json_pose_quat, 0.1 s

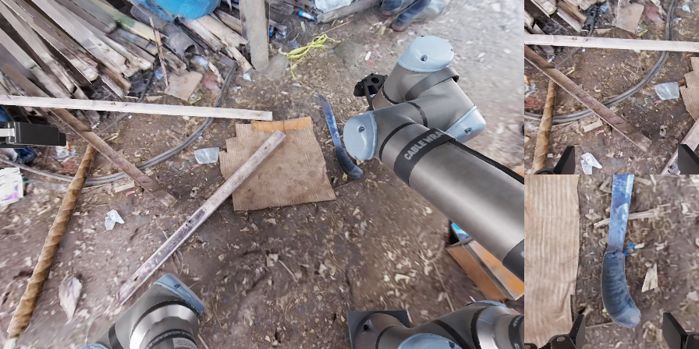R 522 -292 143, 4 0 -100, 20 -98 1, 71. L 373 369 408, 47 0 -88, -1 -100 0, 88. Camera 148 7 748, 42 -1 -91, -2 -100 0
{"right": {"position": [0.522, -0.292, 0.143], "rotation": [0.001, 0.995, 0.100, 0.018], "gripper": 0.071}, "left": {"position": [0.373, 0.369, 0.408], "rotation": [0.000, -0.970, 0.004, -0.242], "gripper": 0.088}}

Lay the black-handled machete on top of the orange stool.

{"right": {"position": [0.534, -0.286, 0.087], "rotation": [-0.001, 0.995, 0.104, 0.002], "gripper": 0.070}}
